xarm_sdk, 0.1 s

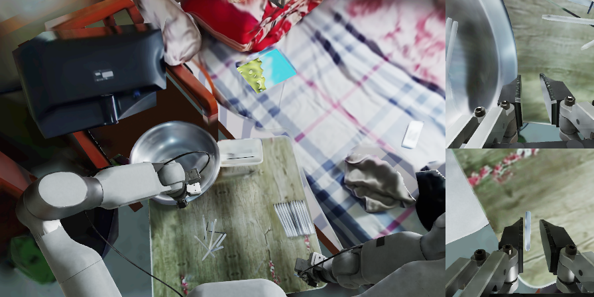R 173 -270 84, 8 21 -97, 93 -36 -1, 19. L 441 144 134, 1 -1 -100, -96 -27 0, 18. Camera 75 16 1336, 44 -3 -90, -6 -100 0
right.set_servo_cartesian([173.4, -270.1, 84.3, -179.7, -13.1, 68.6])
right.set_gripper_position(161)
left.set_servo_cartesian([441.0, 144.3, 134.0, -179.8, -0.4, -74.5])
left.set_gripper_position(154)

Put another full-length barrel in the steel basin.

right.set_servo_cartesian([173.4, -270.2, 84.3, -179.6, -13.2, 68.5])
right.set_gripper_position(164)
left.set_servo_cartesian([406.9, 132.4, 126.9, -180.3, -0.1, -69.5])
left.set_gripper_position(165)
